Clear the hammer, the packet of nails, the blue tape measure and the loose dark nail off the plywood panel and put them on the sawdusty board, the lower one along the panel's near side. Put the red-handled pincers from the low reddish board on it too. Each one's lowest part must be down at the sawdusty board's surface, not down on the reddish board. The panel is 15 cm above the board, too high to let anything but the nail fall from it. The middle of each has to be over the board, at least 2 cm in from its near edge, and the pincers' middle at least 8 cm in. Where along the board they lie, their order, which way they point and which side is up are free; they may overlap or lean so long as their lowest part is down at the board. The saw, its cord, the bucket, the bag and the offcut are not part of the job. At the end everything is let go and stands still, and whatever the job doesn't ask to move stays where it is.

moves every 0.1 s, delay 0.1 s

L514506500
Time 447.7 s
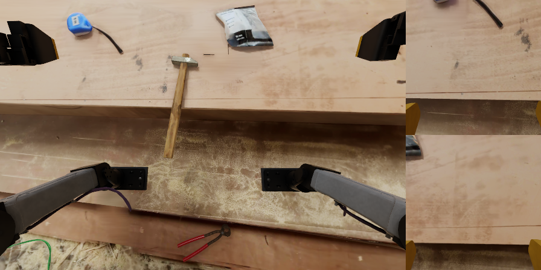C580 R586569307500588548600500501093 L411567310500588547600501499093

L528512499499501500500
L529512499
L530508498502499500491
L529506499504497500491
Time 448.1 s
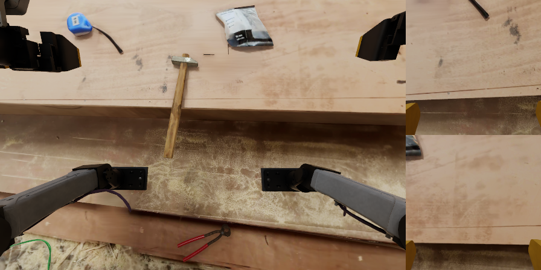C580 R586569307500588548600500501093 L420572309503590543600500493091

L536509498503498500495
L525504499503497500500
L523505501504495500495
L526506501504495500495
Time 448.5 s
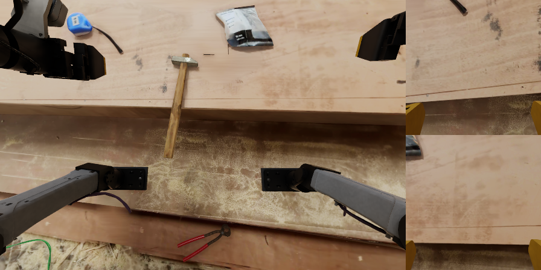C580 R586569307500588548600500501093 L431577309503591542600501491083

L535511500503497500500
L524505500503496499500
L523506502503495499494
L526510503502495500494
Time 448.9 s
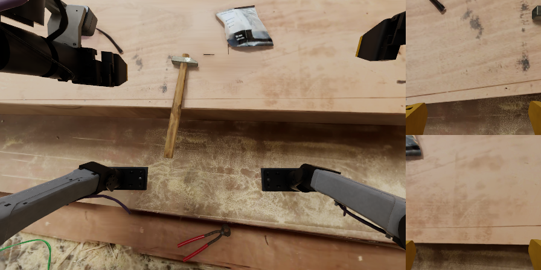C580 R586569307500588548600500501093 L441580308503590543599501489078

L536515502501497500500
L526513503501496500500
L524512504501495500494
L527512504502495500494
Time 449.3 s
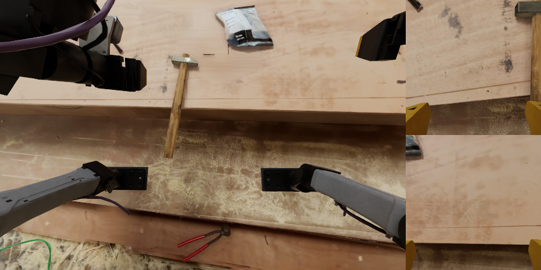C580 R586569307500588548600500501093 L451585307503591542599502488073

L537515503501497500500
L527513503
L525513503501496500495
L525512503501496500495
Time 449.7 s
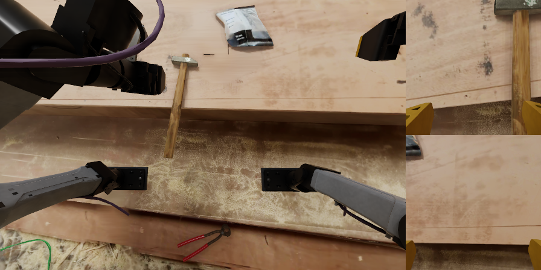C580 R586569307500588548600500501093 L461589307504591541599502486069

L530513501
L527513502501498500500
L522508503502497500495
L518504504502497500495
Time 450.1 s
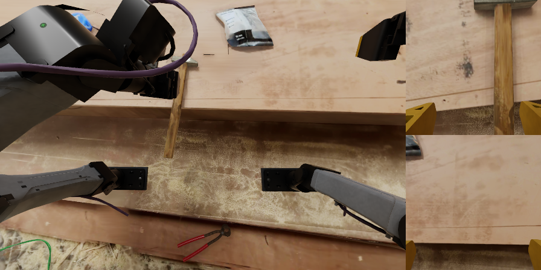C580 R586569307500588548600500501093 L471594306504592540599502485063

L515504504502497500500
L514502504502498500500
L512498504503498499500
L512496504503498499500
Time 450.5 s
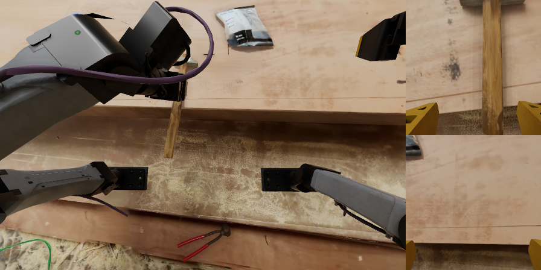C580 R586569307500588548600500501093 L475598306503592539599503485061

L511496505503498499500
L511496505503498499500
L511495505503498499500
L509494505503498499500
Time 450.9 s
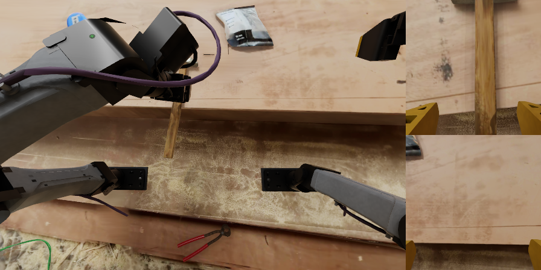C580 R586569307500588548600500501093 L477599305503592538599503485061

L507492505503498499500
L504492505503498499500
L503492504503498500500
L503492504503498500500
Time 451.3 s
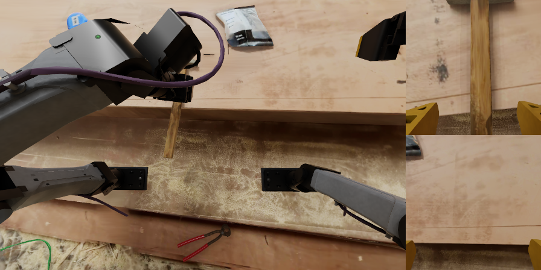C580 R586569307500588548600500501093 L478599306503592539599503486061

L503492504503499500500
L503492504503499500500
L503493504503499500500
L503492504503499500500
L503493504503499500500
L503493504503499500500
L503493504503499500500
L503493504503499500500
L503493504503499500500
L503493503
L502496502
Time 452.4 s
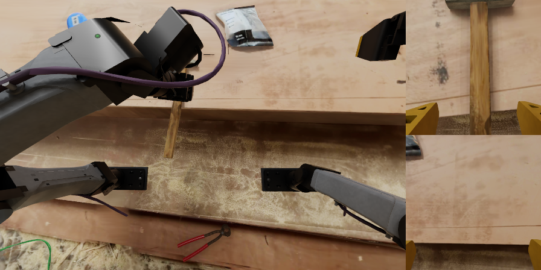C580 R586569307500588548600500501093 L479598307503591541599503486061

hold
hold
hold
L502512504
L505523508
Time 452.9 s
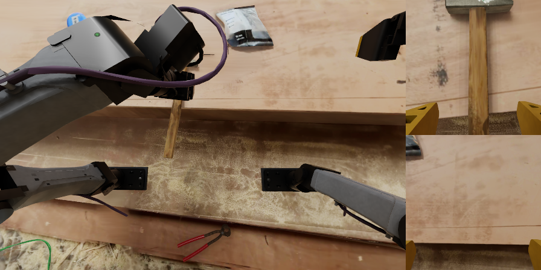C580 R586569307500588548600500501093 L479597307503591542599503487061

L505530509
L502535508
L499533507
L499529507
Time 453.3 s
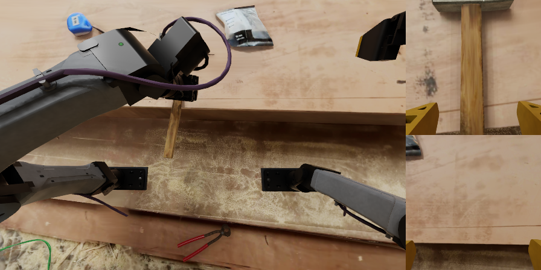C580 R586569307500588548600500501093 L481604309503591541599503487061

L499528507
L497529507
L496523505
L495516503
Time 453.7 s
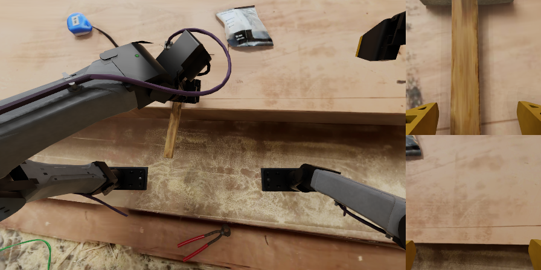C580 R586569307500588548600500501093 L482612310503591542599502487061

L495510502499501500460
L494508501499501501460
L493509499498501501460
L495508498498502501476
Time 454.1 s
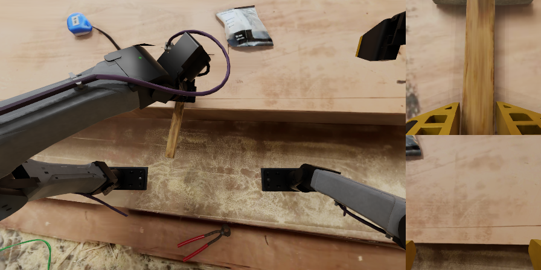C580 R586569307500588548600500501093 L482612311503590543599502487024

L495508498498501500477
L495508498497501500477
L495508498
L495498495
L495487493
L495474490
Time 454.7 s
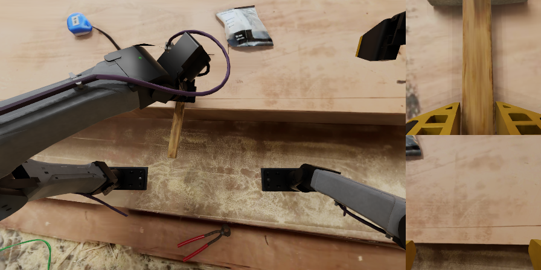C580 R586569307500588548600500501093 L482612311503590543599503487024

L495462488
L495455489
L496454488
L495465487
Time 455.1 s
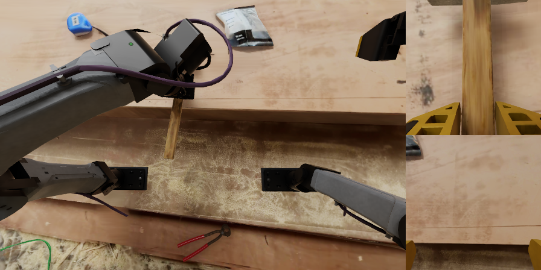C580 R586569307500588548600500501093 L482605311502591541599504487024

L494476488
L494483490
L494484492
L497483494501500497490
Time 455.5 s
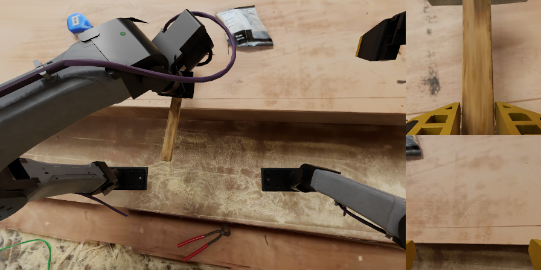C580 R586569307500588548600500501093 L481602309500592540599506487024

L498483495502500496490
L498482495502501496490
L498483496502501496490
L498483496502501496490
L498482496502501496490
L498482496502501496490
L498483496502501496490
L498482496502501496490
L498483496502501496490
L498483496502501496490
L498482496502501496490
L498482496502501496490
L498483496502501496490
L498483496502501496490
L498482496502501496490
L498483496502501496490
L498482496502501496490
L498482496502501496490
L498482496502501496490
L498482496502501496490
L504486483502499496490
L510490470502497496490
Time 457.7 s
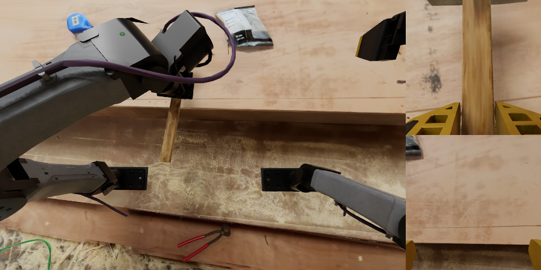C580 R586569307500588548600500501093 L481601308500592540599505487024

L512494468502497497490
L510503465501494499490
L505510466500491501490
L504514463500490503490
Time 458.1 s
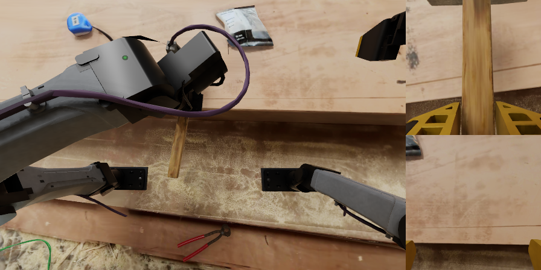C580 R586569307500588548600500501093 L489599296505591541599500487024

L499512472500491503490
L499512473501490503490
L499515472501490504490
L502517466501489505490
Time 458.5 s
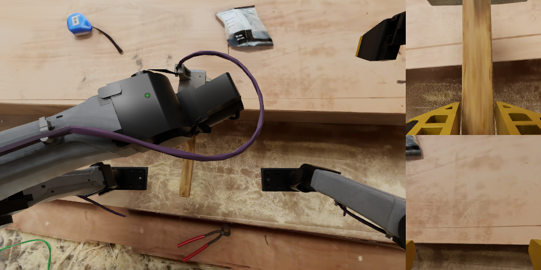C580 R586569307500588548600500501093 L493599286505591542600498492024

L500518473500492505490
L499520474500491506490
L501521474501490507490
L503522468501489507490
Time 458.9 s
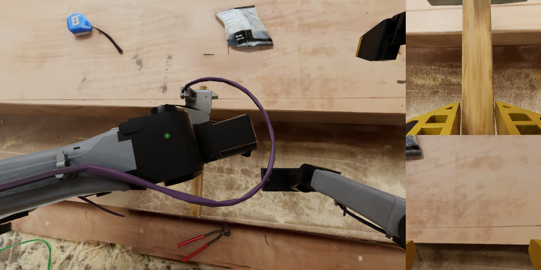C580 R586569307500588548600500501093 L497601275505591541600496496024

L502518474501492507490
L504516477502491505490
L507514478502489504490
L510518474503488505490
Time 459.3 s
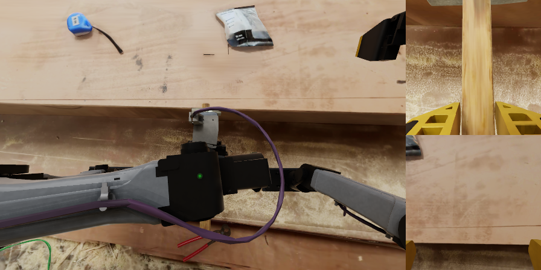C580 R586569307500588548600500501093 L501606265502591540600498501024

L506517479502491506490
L505524487502491506490
L506530494503491506490
L511537494503491506490
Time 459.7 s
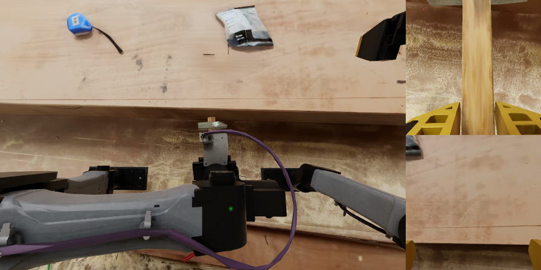C580 R586569307500588548600500501093 L506611257499592540600498508024

L508531495503493506490
L511532500503494504490
L514533507502494502490
L517540511502493502490
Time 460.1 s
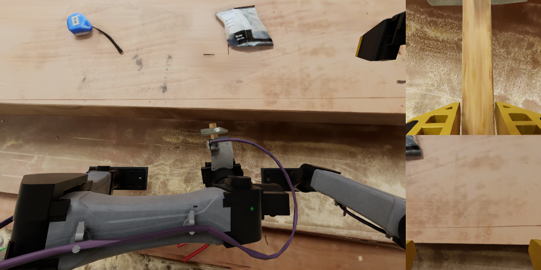C580 R586569307500588548600500501093 L511620255495591540599500513024

L512535510502494503490
L511538512502494503490
L511538514502493503490
L511536515502494503490
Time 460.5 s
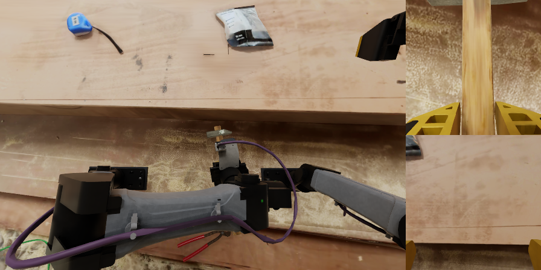C580 R586569307500588548600500501093 L516630256493591540599500516024

L505538513502495503490
L498535510502496504490
L494527508502497504490
L490527508502498505490
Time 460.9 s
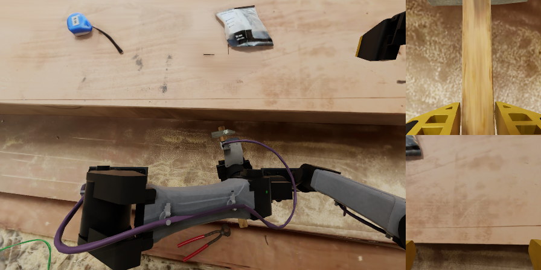C580 R586569307500588548600500501093 L520637257494591540598498519024

L486529508502498506490
L484531508502498507490
L482532508502498508490
L483530508502498509490
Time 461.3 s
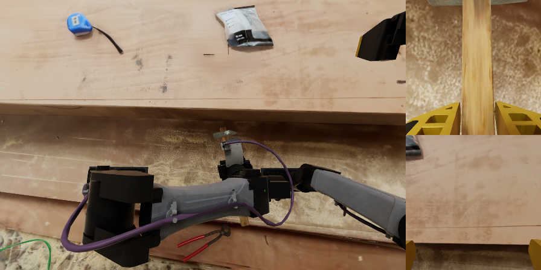C580 R586569307500588548600500501093 L522641257496592540598496519024

L483528508502498508490
L483527508502498508490
L482526508502498508490
L481526508502498508490
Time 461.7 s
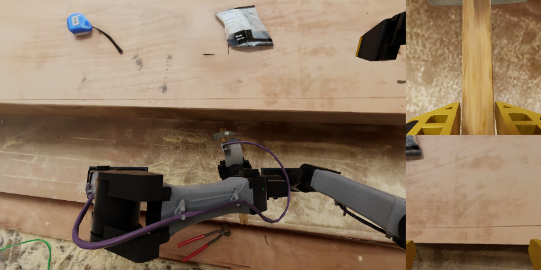C580 R586569307500588548600500501093 L522644257496592540598496519024

L480524508502498508490
L480521508502498509490
L480519508502498509490
L481518508502498509490
